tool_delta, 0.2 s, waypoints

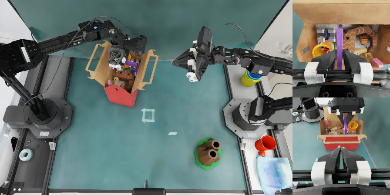R 108 611 426, -86 47 22, 24 -1 97, 0. L -104 720 505, 14 99 -2, -25 2 -97, 11. Camera 906, -1 91 42, 100 1 0

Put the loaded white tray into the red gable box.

R500500500 L497500530499499500489
